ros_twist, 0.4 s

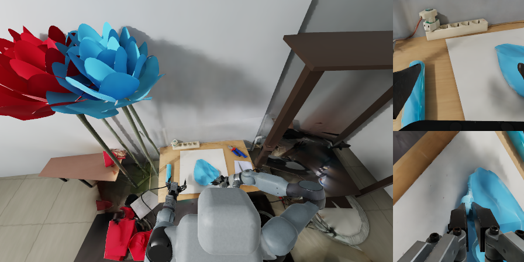R 412 -26 43, 11 78 -61, 57 46 68, 9. L 414 218 141, 95 -13 -29, -15 -99 -2, 101. Camera -70 75 1249, 64 1 -77, 1 -100 -1

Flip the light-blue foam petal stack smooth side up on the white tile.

right_twist: {linear: {x: -0.004, y: -0.002, z: -0.022}, angular: {x: 0.00, y: 0.00, z: 0.00}}
right_gripper: {position: 0.000}
left_twist: {linear: {x: 0.000, y: 0.000, z: 0.000}, angular: {x: 0.00, y: 0.00, z: 0.00}}
left_gripper: {position: 0.101}
